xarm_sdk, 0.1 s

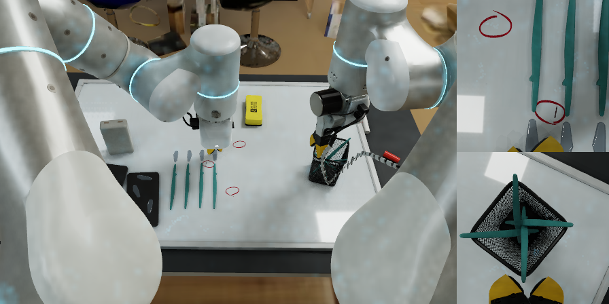R 648 -206 130, 0 0 -100, -94 -34 0, 17. L 742 41 23, 0 1 -100, 2 100 1, 7. Camera 61 34 836, 64 -3 -77, -3 -100 1
right.set_servo_cartesian([648.3, -205.6, 129.9, 179.9, 0.2, -70.0])
right.set_gripper_position(105)
left.set_servo_cartesian([741.7, 40.5, 23.2, 179.7, 0.3, 178.7])
left.set_gripper_position(46)

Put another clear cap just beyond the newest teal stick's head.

right.set_servo_cartesian([648.2, -205.6, 129.9, 179.8, 0.2, -70.0])
right.set_gripper_position(0)
left.set_servo_cartesian([741.7, 41.4, 23.7, 179.7, 0.3, 178.6])
left.set_gripper_position(147)
